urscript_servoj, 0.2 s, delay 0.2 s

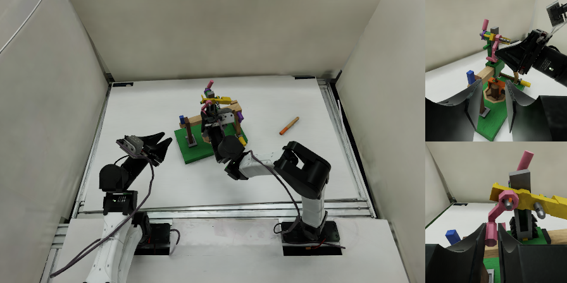R joints 55 109 56 72 36 1, 371 67 255, 92 30 26, 36 -91 -20, 14. L joints -1 26 18 25 37 -11, 239 195 303, 76 -60 24, -62 -78 1, 30. Camera -191 23 964, 53 2 -85, -1 -100 -3
servoj([0.9672, 1.9093, 0.9860, 1.2481, 0.6316, 0.0232]) # right
rq_move(215) # right
servoj([-0.0178, 0.4535, 0.3112, 0.4411, 0.6413, -0.1971]) # left
rq_move(169) # left

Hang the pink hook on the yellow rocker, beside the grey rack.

rq_move(151) # right
